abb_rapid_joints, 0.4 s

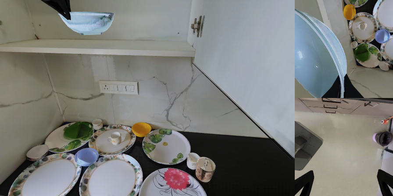R joints -16 -157 -4 139 -129 -47 13, 347 -240 487, 27 -1 -96, 62 -77 18, 90. L joints 49 146 -23 -109 40 13 79, 276 577 731, 48 23 -84, -79 -30 -54, 4. Torso joints -240. Base. Head 45 28. Camera 94 77 715, 63 62 -46, 70 -71 0
T_ROB_R: MoveAbsJ [-16.1,-156.7,-3.8,139.0,-128.7,-46.8,13.3], vmax, fine, tool0;
T_ROB_R: g_MoveTo 89.5;
T_ROB_L: MoveAbsJ [49.2,145.6,-23.4,-108.7,39.5,12.6,78.7], vmax, fine, tool0;
T_ROB_L: g_MoveTo 3.8;
Set_torso [-240.0];
Set_base [0.0,0.0,0.0];
Set_head [44.8,27.6];

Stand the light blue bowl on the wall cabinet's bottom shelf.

T_ROB_R: g_MoveTo 89.3;
T_ROB_L: MoveAbsJ [39.7,139.1,-24.7,-96.8,35.4,7.9,76.1], vmax, fine, tool0;
T_ROB_L: g_MoveTo 0.0;
